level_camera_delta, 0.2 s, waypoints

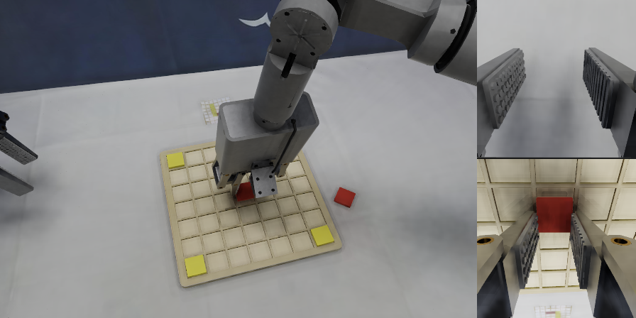R 5 491 308, -13 97 20, -96 -7 -26, 23. L -288 431 290, 37 93 5, 19 -2 -98, 42. Camera 519, 0 81 58, 100 1 0

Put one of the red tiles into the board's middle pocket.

R502501497500500497489 L500500500501501500502
